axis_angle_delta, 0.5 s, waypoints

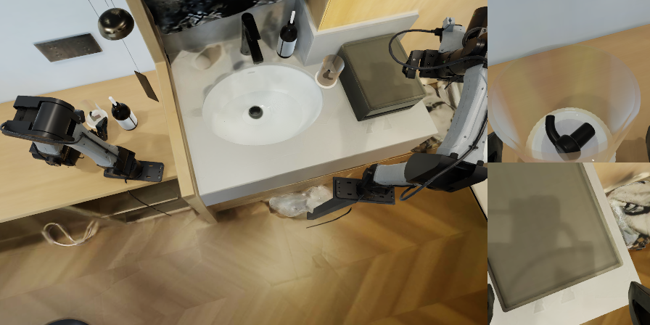R 275 -446 321, 48 0 -88, -1 -100 0, 98. L 169 582 44, 94 -2 -33, -3 -100 -1, 98. Camera -237 13 980, 30 1 -95, 8 -100 2

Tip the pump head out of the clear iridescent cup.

right position: 0.0 0.0 0.0
left position: 1.7 0.4 0.1; rotation: -0.17 -0.80 -0.57 5.3
